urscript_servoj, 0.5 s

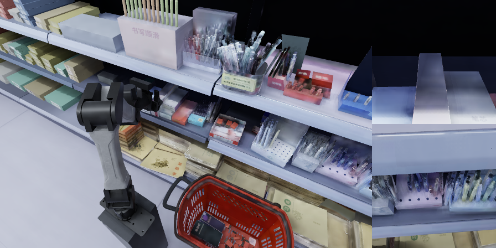R joints 0 72 72 -40 1 0, 341 -313 811, 76 -3 -65, -2 -100 2, 73. L joints 35 110 48 47 29 8, 445 516 657, 97 8 -22, 8 -100 -1, 61. Camera -102 -9 1287, 57 37 -73, 53 -85 -1
servoj([-0.0084, 1.2566, 1.2485, -0.6962, 0.0179, -0.0078]) # right
rq_move(2) # right
servoj([0.6062, 1.9180, 0.8440, 0.8203, 0.5074, 0.1343]) # left
rq_move(45) # left

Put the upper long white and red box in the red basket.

servoj([0.5998, 1.9249, 0.8452, 0.8315, 0.5103, 0.1281]) # left
rq_move(161) # left
